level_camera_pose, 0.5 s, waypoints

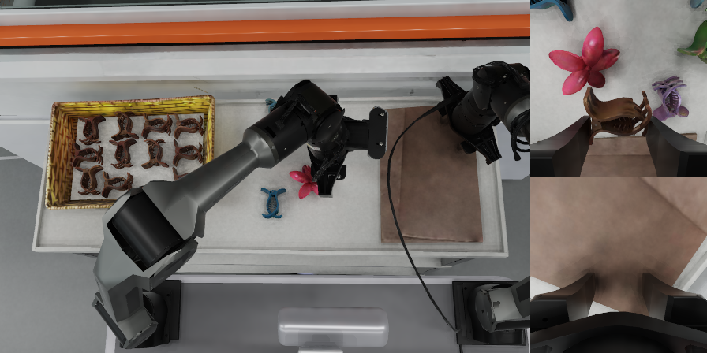R 265 906 313, -2 100 4, -46 -5 89, 51. L 41 839 250, 17 99 1, 9 -2 100, 50. Camera 846, -9 96 25, 100 9 0
R566726328498600504454495589051 L510710313517599501509498600050

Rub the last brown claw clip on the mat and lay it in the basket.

R567727325500600500453499588050 L514717286501600499501501600008
